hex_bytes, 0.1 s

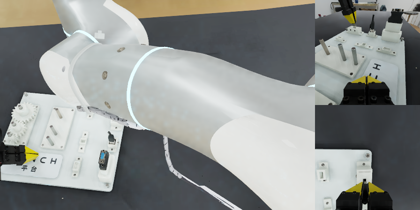R -107 699 429, 12 98 -17, 99 -14 -10, 6. L -309 735 311, 72 66 22, 29 1 -96, 0. Camera 762, 0 85 53, 100 0 0

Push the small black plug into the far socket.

801804804800800800FFF800800800800800800FFF
